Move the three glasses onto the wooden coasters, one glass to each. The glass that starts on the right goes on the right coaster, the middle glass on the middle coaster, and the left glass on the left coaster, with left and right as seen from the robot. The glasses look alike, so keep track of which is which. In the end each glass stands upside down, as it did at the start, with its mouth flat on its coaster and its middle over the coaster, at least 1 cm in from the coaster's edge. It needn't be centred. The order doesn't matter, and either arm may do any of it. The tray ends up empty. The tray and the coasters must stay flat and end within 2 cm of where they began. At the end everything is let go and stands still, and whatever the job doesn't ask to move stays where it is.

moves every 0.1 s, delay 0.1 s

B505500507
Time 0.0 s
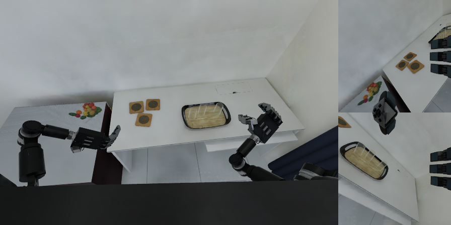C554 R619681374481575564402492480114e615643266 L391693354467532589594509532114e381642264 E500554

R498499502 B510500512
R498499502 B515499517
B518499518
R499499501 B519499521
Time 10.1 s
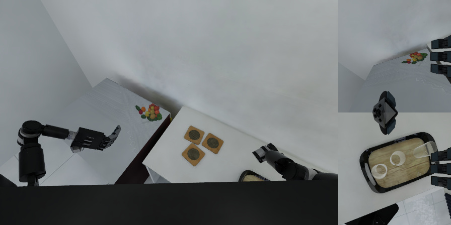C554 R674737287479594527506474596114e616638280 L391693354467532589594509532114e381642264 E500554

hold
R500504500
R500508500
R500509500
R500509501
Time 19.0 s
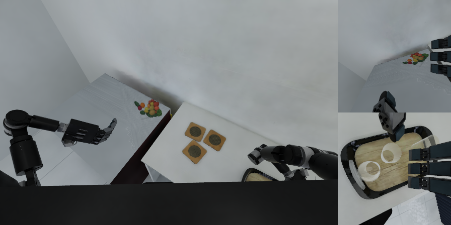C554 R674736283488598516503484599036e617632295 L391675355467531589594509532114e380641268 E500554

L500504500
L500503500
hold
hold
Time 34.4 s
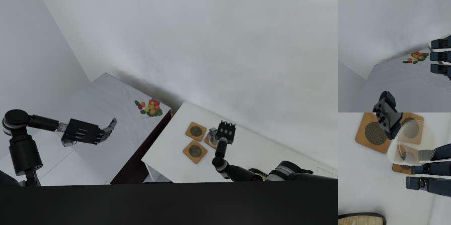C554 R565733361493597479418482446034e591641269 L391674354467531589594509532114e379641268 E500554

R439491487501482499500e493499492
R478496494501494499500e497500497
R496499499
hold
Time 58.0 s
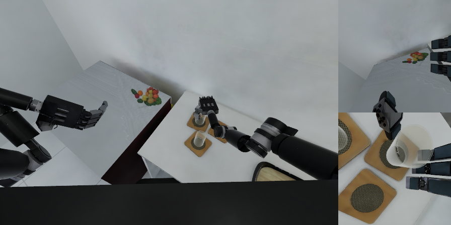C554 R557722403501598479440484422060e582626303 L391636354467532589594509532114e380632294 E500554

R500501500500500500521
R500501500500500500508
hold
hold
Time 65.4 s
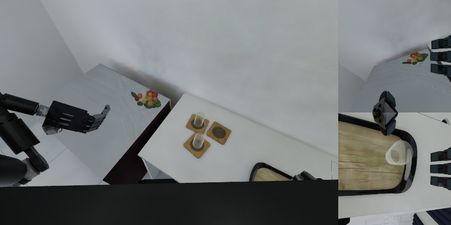C554 R706715263482598509462484591114e618637235 L391643354467531589594509532114e379635287 E500554

R500512501
R500512501
R499511500
R499510500
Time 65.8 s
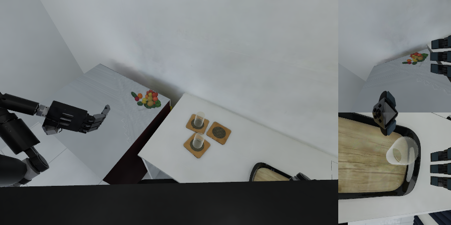C554 R706720263482598509462484591114e619638237 L391643354467531589594509532114e379635287 E500554

R500509500
R500505501
R500504501
R500506501
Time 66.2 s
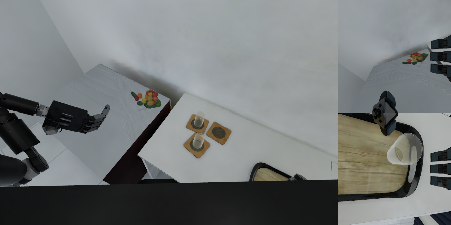C554 R705723263482598509462484591114e619638239 L391643354467531589594509532114e379635287 E500554

R500507500
R500506500
R500505501
R500504501
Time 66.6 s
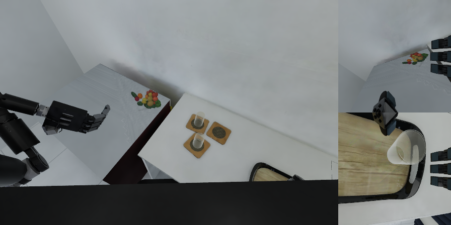C554 R705725263482598509462484591114e620638241 L391643354467531589594509532114e379635287 E500554

R500504501
R500503501
R500503501
R500503500
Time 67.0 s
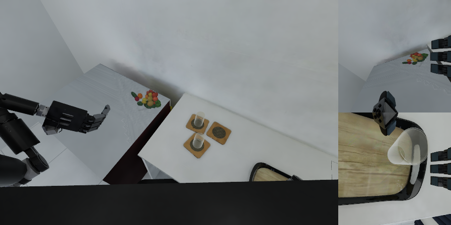C554 R705727263482598509462484591114e620639242 L391643354467531589594509532114e379635287 E500554

R500502500
R500502501
hold
R501501501
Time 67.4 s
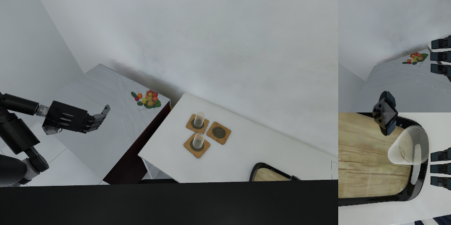C554 R705728263482598509462484591114e620639243 L391643354467531589594509532114e379635287 E500554

R501502500
R500502500
R500502501
R500502501
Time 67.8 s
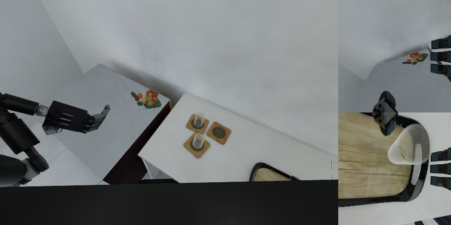C554 R705729263482598509462484591114e621639243 L391643354467531589594509532114e379635287 E500554

R500502501
R500502500
R501502501
hold
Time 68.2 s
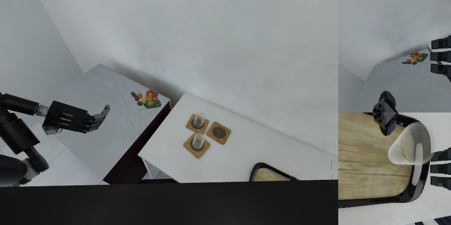C554 R705730263482598509462485591114e621639244 L391643354467531589594509532114e379635287 E500554

hold
hold
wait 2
R504500498500500500471
R508500496500500500471
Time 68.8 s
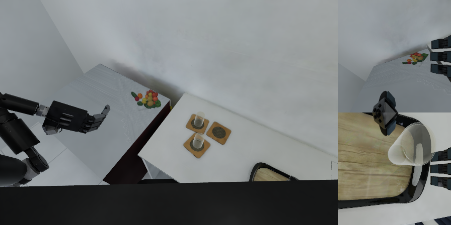C554 R706730263482598509461484591080e621639244 L391643354467531589594509532114e379635287 E500554

R506499497500500500460
R502499499500500500460
R500500500500500500496
R500500500500500500489
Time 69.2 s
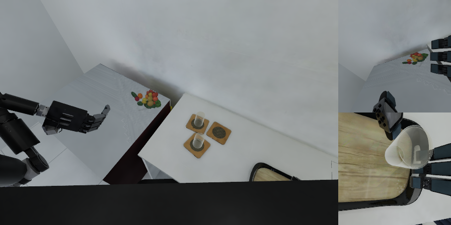C554 R708730263483598510461484591038e623639245 L391643354467531589594509532114e379635287 E500554

hold
hold
hold
hold
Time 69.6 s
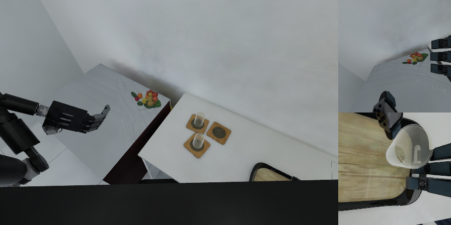C554 R708730263482598510461484591035e622639244 L391643354467531589594509532114e379635287 E500554

hold
R500496500
R500494500
R500490500
R500486500
R500485500
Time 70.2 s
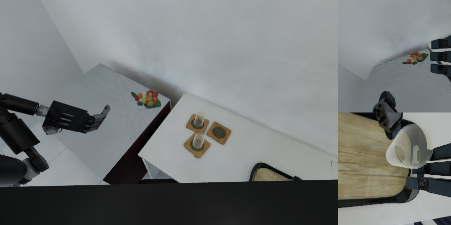C554 R708726263482598509461484591035e622638242 L391643354467531589594509532114e379635287 E500554

R500486499
R500487499
R500486500
R500486500
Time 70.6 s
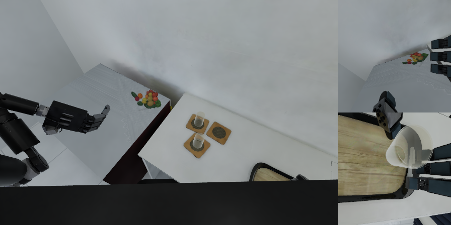C554 R708721263482598509461484591035e620638238 L391643354467531589594509532114e379635287 E500554

R500486500
R500486500
R499486500
R499486499
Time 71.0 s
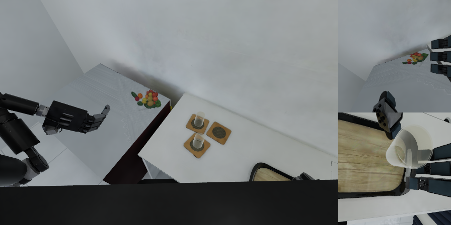C554 R707715263482598510461484591035e619637235 L391643354467531589594509532114e379635287 E500554

R500486499
R500486500
R500485500
R500486500
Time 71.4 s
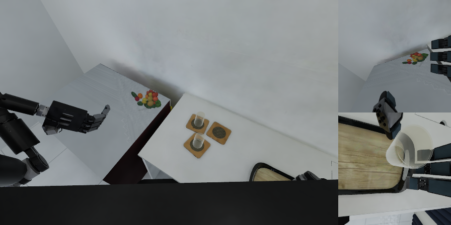C554 R707709263482598510461484591035e618636232 L391643354467531589594509532114e379635287 E500554

R501486500
R501489500
R500491500
R500495500
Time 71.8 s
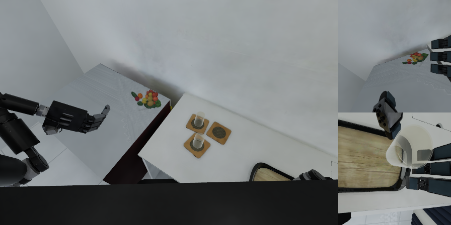C554 R707704263482598510462484591035e618636230 L391643354467531589594509532114e379635287 E500554

hold
hold
hold
R499501508500498500500e500501503
R496505532501491499500e499503508
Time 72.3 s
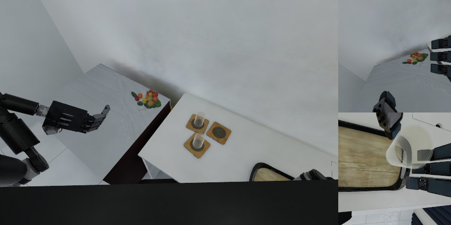C554 R707704263482598509461485591035e618636231 L391643354467531589594509532114e379635287 E500554

R489509565503481498500e497505513
R478511598505472497500e496507520
R462511624506465497500e495509526
R441509641506458497500e495509530
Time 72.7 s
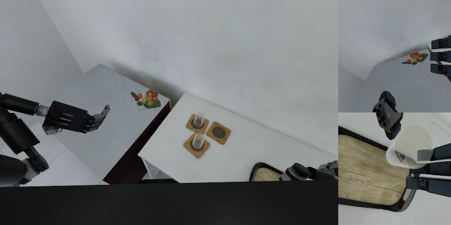C554 R697709301482598509429481568035e616638238 L391643354467531589594509532114e379635287 E500554

R418506648507453498500e496508533
R447502585504472499500e498504520
R435501579503472499500e498504522
R397504603502458498500e498504531
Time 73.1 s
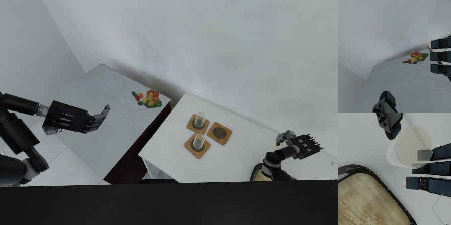C554 R661712352480598503403479513035e614641250 L391644354467531589594509532114e379635287 E500554

R425501570502470499500e498503521
R428503553500472498500e499502521
R399511558497462496500e500501529
R388515550495458495500e499501532
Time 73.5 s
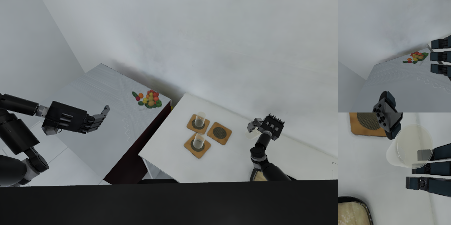C554 R626715375482598494407481469035e614642259 L391644354467531589594509532114e379635286 E500554

R410518530494465494500e500499528
R435519514493473493500e501499524
R458516506494480494500e501498517
R478510502496489497500e501499510
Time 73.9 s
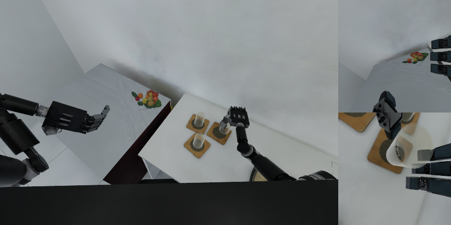C554 R596722382495598480426483435035e613642268 L391644354467531589594509532114e379635287 E500554

R494504500498496498500e501499504
hold
hold
hold
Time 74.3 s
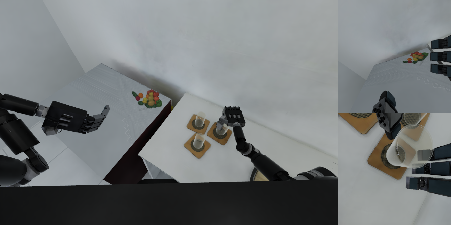C554 R595723382497598479427484433035e613642270 L391644354467531589594509532114e379635287 E500554

hold
R500502500
R500505500
R500506500
R500505501
R500504501
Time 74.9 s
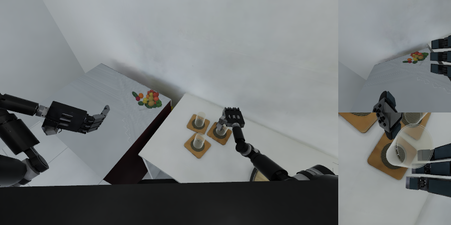C554 R595726382497598479427483433035e613642271 L391644354467531589594509532114e379635287 E500554

R500504500
R500504500
R500503500
R501502500
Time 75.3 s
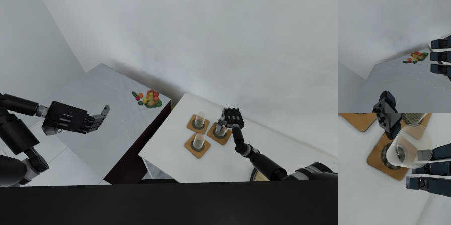C554 R595727382497598479427484433035e613641272 L391644354467531589594509532114e379635287 E500554

R501502500
R500502500
R500502500
R500502500
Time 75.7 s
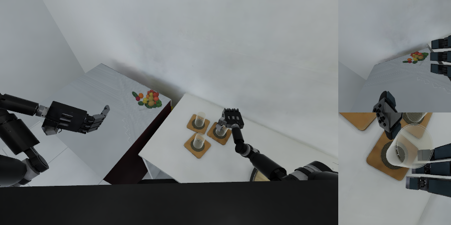C554 R595728382497598479427484433035e613641273 L391644354467531589594509532114e379635287 E500554

R500502500
R500502501
R500502500
R500502500
